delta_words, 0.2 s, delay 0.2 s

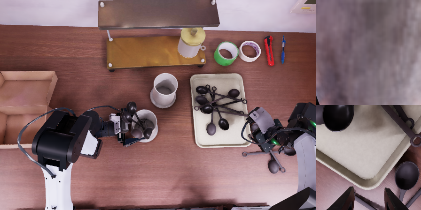R 383 771 131, -16 97 20, 81 1 59, 33. L -15 813 163, 100 5 9, 9 0 -100, 84. Camera 864, 5 96 29, 100 -5 0

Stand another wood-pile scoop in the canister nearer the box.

R right 46 down 2 away 1 tipnear 8 cw 6 tipright 6 close 1 L right 0 close 14
